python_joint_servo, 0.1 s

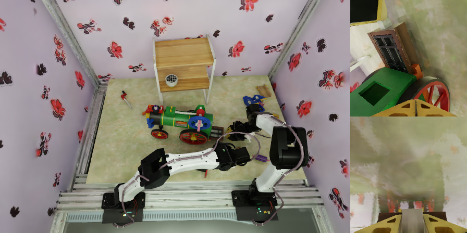R joints -3 101 58 -42 -35 98, 312 -226 41, 9 57 -81, -98 17 1, 14. L joints -79 126 108 -57 -39 48, 211 -140 118, 66 -6 -75, -65 46 -61, 0. Camera -129 44 961, 53 1 -85, -1 -100 -2
right.servo_j([-0.053, 1.762, 1.009, -0.734, -0.614, 1.715])
right.gripper.move(0.014)
left.servo_j([-1.371, 2.194, 1.892, -0.990, -0.684, 0.830])
left.gripper.move(0.000)

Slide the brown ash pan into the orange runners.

right.servo_j([-0.028, 1.759, 1.017, -0.728, -0.620, 1.741])
right.gripper.move(0.012)
